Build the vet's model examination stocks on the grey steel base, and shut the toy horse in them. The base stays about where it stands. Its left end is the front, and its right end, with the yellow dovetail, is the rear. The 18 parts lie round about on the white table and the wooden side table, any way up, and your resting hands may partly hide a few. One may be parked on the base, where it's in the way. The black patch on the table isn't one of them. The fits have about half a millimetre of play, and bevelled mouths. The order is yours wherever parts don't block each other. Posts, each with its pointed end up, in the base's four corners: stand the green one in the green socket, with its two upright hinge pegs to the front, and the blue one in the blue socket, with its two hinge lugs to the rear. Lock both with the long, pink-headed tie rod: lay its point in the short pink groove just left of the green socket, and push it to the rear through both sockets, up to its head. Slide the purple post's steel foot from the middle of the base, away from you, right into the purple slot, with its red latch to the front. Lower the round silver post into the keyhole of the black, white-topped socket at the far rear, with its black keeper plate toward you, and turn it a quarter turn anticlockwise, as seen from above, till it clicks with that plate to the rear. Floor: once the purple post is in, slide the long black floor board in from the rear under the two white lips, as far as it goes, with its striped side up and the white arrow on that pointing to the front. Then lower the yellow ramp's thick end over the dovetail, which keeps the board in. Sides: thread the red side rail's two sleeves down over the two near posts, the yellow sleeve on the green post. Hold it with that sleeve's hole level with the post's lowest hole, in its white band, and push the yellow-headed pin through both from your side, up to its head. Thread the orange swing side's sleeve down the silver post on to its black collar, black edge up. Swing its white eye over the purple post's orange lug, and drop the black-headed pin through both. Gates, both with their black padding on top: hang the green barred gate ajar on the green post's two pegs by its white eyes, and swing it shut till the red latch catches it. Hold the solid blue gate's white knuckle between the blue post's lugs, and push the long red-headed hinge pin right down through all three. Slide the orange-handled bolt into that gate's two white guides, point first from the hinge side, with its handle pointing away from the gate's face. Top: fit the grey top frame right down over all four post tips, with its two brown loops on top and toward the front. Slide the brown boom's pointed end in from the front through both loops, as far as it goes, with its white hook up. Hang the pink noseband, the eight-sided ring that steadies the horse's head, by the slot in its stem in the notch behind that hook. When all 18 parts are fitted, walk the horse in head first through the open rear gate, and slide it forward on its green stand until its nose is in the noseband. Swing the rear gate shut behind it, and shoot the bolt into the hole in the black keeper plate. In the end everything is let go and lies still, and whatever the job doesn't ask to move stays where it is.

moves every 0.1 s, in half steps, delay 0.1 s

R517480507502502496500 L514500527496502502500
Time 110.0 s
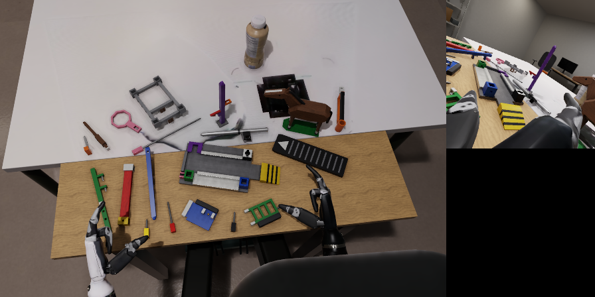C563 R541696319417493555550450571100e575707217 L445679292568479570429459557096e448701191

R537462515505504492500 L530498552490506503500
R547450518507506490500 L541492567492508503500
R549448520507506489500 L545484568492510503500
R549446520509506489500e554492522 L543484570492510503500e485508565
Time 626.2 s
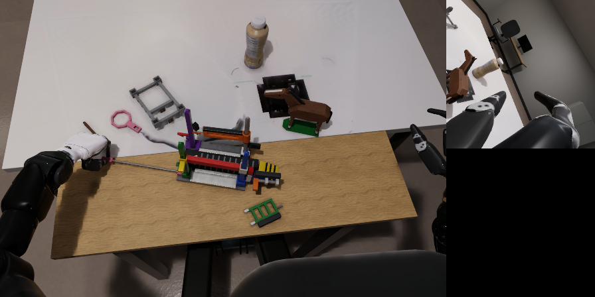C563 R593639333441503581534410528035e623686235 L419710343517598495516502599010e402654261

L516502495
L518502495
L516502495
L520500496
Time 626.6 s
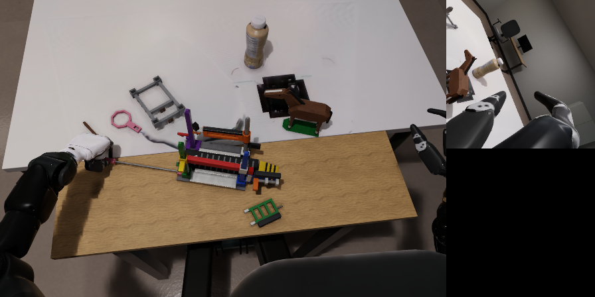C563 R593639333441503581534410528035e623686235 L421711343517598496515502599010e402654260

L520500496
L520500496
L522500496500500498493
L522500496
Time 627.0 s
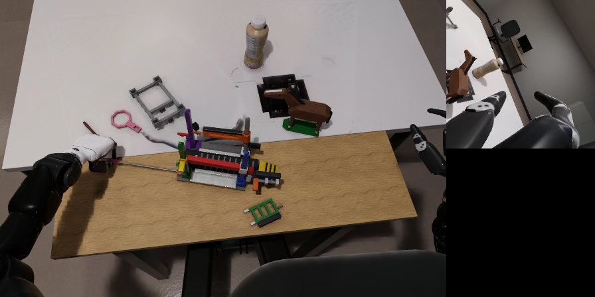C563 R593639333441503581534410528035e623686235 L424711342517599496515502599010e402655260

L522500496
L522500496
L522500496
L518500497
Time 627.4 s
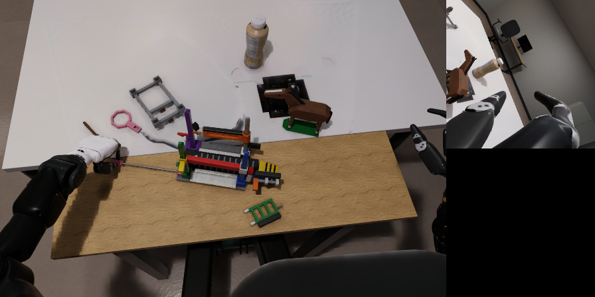C563 R593639333441503581534410528035e623686235 L426711341516599496514502599010e402655259

L514500497
L512500499
L510500499
L510500499
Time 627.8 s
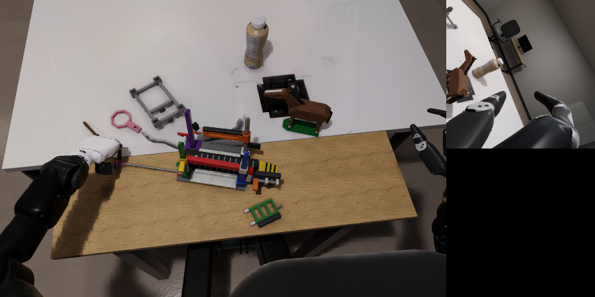C563 R593639333441503581534410528035e623686235 L427711341516599496514502599010e402656259

L510500499
L510500499
L508500501
L506500500
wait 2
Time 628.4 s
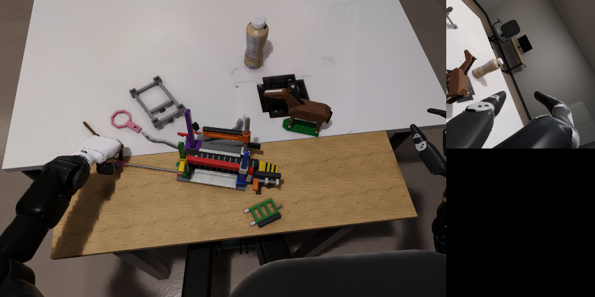C563 R593639333441503581534410528035e623686235 L428711341517598496514502599010e402656259

hold
L508498499
L514498497
L516498497
L512498499
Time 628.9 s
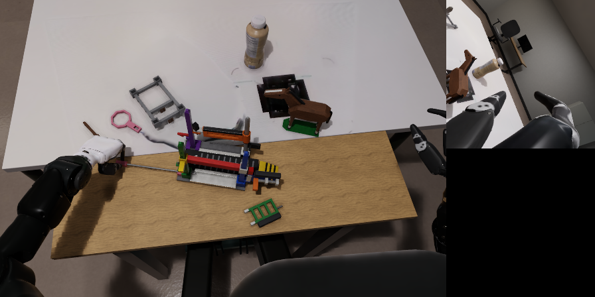C563 R593639333441503581534410528035e623686235 L430711340517598495515502599010e402656259

L512498499
L514496499
L518496499500500502493
L516496499
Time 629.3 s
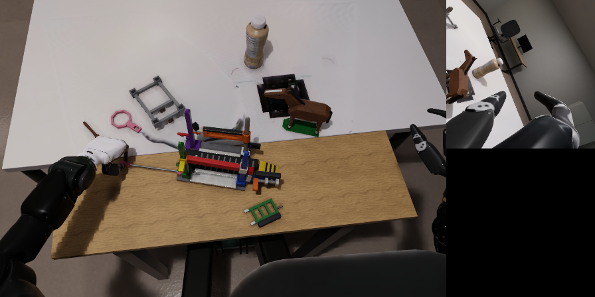C563 R593639333441503581534410528035e623686235 L432711340517598495514503599010e403656259

L512498501
L508498501
L510498499
L514500499
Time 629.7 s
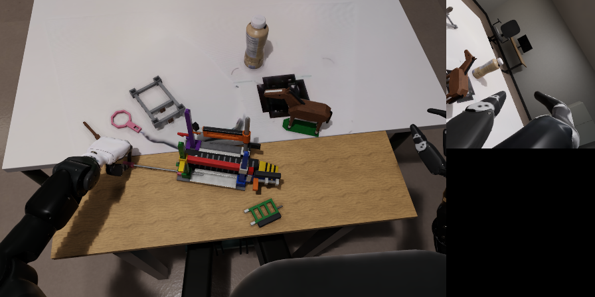C563 R593639333441503581534410528035e623686235 L435710340516599495515503599010e403657259

L516500499
L516500499
L512498499
L512498499
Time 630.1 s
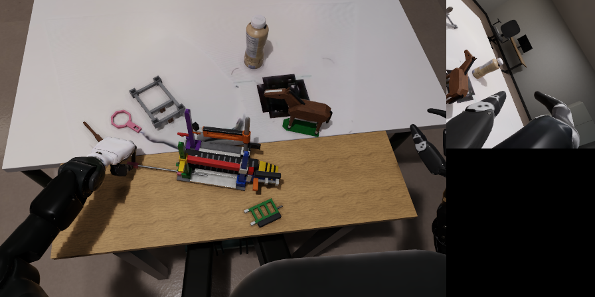C563 R593639333441503581534410528035e623686235 L437710339516599495515502599010e404658260

L514498499
L516500499e508516499
L516500499e508518499
L516502497
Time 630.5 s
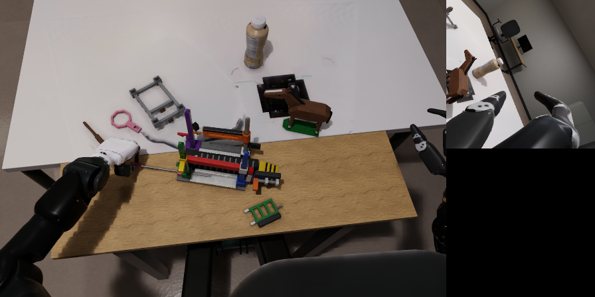C563 R593639333441503581534410528035e623686235 L440710339516599495515502599010e404659260

L514500497
L514500497
L516500497
L514500499
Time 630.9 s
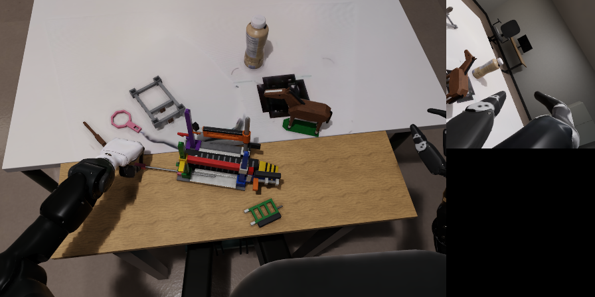C563 R593639333441503581534410528035e623686235 L443710338516599495515502599010e406661260

L514500499e510520497
L514500497e512524497
L518502497
L522500498
